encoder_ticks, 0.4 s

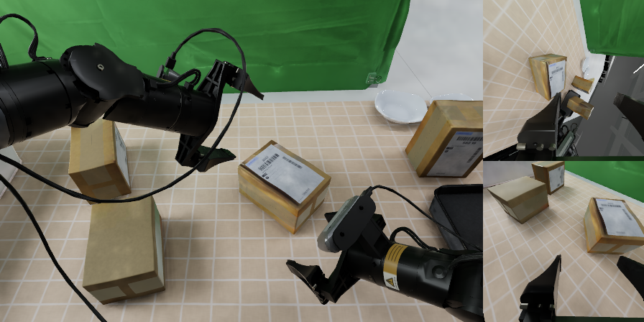R joints 27 78 -15 -35 -25 20, 235 -105 78, 55 58 -60, 75 -66 4, 100. L joints -28 92 -69 -46 31 -39, 355 12 219, 44 -65 -62, 46 -43 78, 94. Camera 14 1 519, 67 2 -75, 0 -100 -2
2358,2937,1875,1653,1768,2272,100,1734,3093,1261,1529,2404,1603,94

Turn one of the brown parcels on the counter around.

2363,2923,1889,1645,1789,2266,100,1621,3115,1344,1772,2180,1792,85
